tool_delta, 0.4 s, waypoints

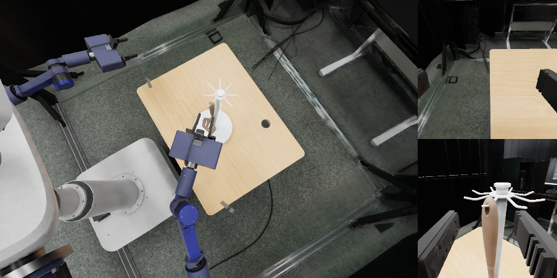R -10 614 202, 28 -1 96, 96 1 -28, 39. L -341 746 568, 79 34 51, 54 3 -84, 82. Camera 1027, 0 98 22, 100 0 0

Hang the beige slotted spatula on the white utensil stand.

R521501475499499499501 L500500500500500500500
